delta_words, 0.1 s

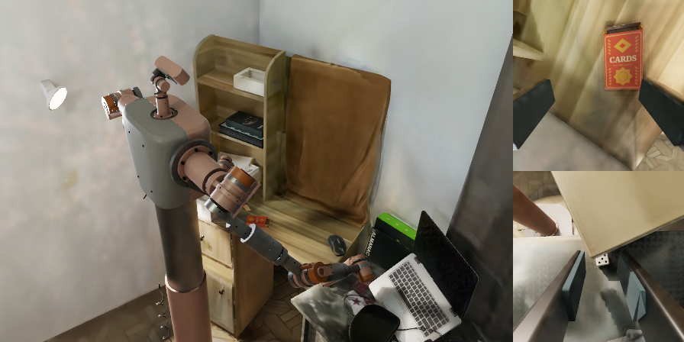R 306 1466 1312, -24 88 41, 86 0 52, 28. L -36 1329 1685, 33 93 19, -12 24 -96, 75. Camera 1438, 0 56 83, 100 0 0

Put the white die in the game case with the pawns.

R left 5 down 13 away 6 tipaway 0 close 1 L left 9 up 55 away 24 tipaway 14 cw 2 tipright 3 close 13
